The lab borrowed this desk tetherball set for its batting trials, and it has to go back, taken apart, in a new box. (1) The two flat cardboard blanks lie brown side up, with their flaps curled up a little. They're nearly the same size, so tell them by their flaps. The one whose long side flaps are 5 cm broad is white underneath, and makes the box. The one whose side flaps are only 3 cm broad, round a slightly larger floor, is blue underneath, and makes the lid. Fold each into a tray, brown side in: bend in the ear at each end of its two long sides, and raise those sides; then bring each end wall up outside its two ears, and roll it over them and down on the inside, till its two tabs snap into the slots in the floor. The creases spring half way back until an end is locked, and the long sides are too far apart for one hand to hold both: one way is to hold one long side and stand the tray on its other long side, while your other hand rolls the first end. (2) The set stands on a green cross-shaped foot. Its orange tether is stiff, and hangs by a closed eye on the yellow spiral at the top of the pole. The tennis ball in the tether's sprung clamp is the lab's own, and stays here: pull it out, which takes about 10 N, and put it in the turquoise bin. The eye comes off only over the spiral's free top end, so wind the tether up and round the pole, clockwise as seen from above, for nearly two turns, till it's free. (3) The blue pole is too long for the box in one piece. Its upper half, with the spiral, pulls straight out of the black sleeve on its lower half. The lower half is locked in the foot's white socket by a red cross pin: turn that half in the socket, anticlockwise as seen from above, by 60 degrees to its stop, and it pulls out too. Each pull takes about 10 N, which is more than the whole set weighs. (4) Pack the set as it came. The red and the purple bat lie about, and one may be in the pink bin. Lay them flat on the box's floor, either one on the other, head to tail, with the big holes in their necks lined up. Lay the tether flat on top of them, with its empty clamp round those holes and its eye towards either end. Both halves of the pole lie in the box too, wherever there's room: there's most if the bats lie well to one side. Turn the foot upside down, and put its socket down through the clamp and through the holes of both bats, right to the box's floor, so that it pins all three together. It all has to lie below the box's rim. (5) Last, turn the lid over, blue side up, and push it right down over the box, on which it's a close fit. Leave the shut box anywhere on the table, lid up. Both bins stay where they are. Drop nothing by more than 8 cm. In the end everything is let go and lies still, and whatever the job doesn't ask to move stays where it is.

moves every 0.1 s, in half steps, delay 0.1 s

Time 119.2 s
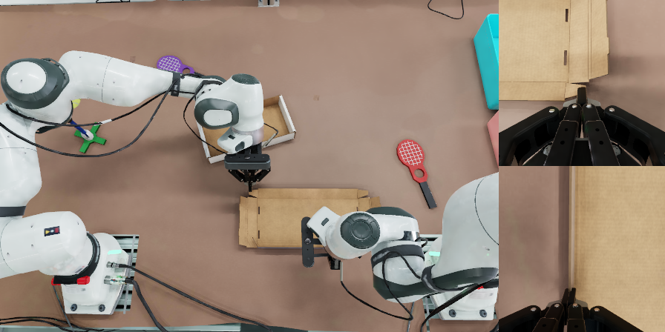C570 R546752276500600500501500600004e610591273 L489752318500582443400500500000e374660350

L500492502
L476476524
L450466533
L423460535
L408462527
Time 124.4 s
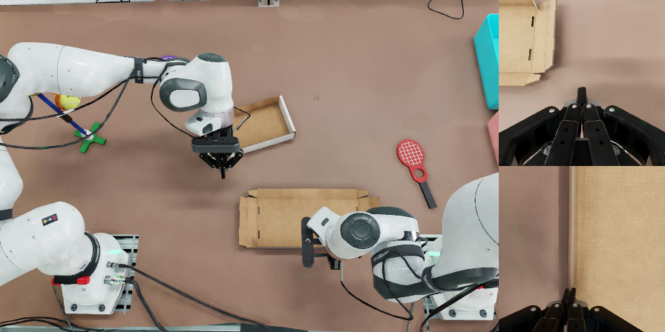C570 R546752276500600500501500600004e610591273 L469740326501581441400501500000e356649346

L492504506506502502500e542392473
L488502510510504504500e553376463
L486500510512504506500e559372457
L486498508510502506500e559378453
L488500506508502504500e557392451
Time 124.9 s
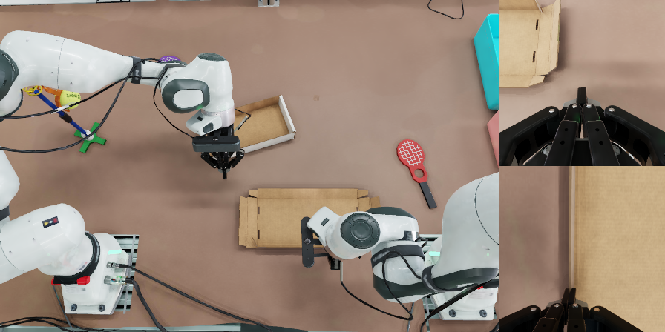C570 R546752276500600500501500600004e610591273 L470740326501580440400502500000e362636342

L490502504e555410453
L494504500e551428455
L500506496e551442459
L506506494494498498500e555452461
L508504492e559454459
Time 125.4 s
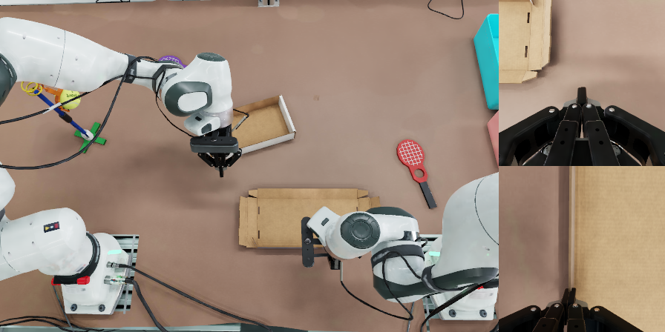C570 R546752276500600500501500600004e610591273 L467740327499583444400499501000e373618332

L510500494e563454453
L508498498e567450445
L504494502e569448437
L502492506e571450431
L502492506e571454429
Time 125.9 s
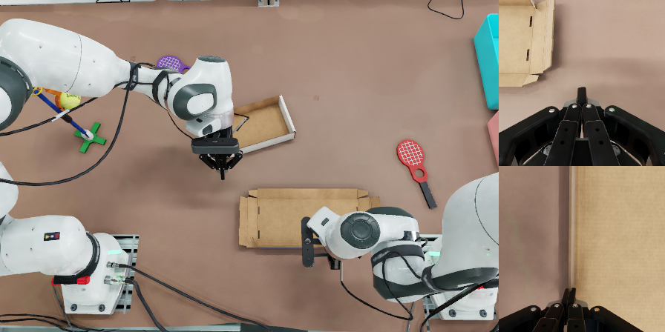C570 R546752276500600500501500600004e610591273 L468741326500581442400500501000e385611324

L502494504e571462429
Le571472433
L500500494e571480435
L498502492
L500504494
